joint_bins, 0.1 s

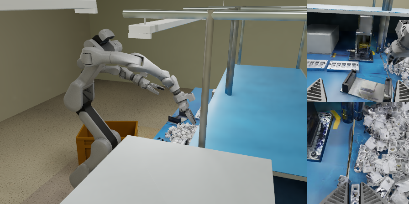R joints 42 4 -127 -66 157 -4 -49, 651 87 53, 53 1 -85, 5 -100 2, 18. L joints 127 -15 -6 -163 2 16 -17, 337 260 199, 93 0 -36, 1 -100 2, 119. Camera 993 -1658 848, -33 88 -34, 94 35 0

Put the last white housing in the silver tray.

127 129 128 131 128 127 129 40 128 128 128 128 128 128 128 253
